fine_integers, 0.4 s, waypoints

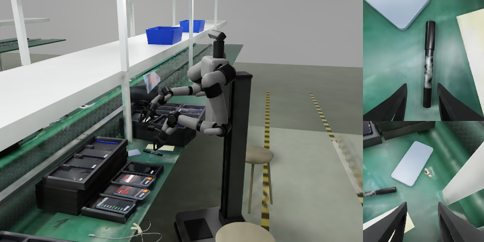R 434 -241 162, 61 44 -65, 61 -79 4, 39. L 375 -66 53, 40 -29 -87, -61 -79 -1, 37. Base. Camera 621 1730 883, -20 -92 -34, -98 22 0
43436,-24143,16189,-25096,-8910,-11681,3879,37539,-6586,5267,27424,-9387,7283,3689,0,0,0

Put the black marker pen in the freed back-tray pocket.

43420,-24150,16161,-25101,-8911,-11673,3962,37624,-6751,5411,27376,-9369,7304,3764,-2,0,1
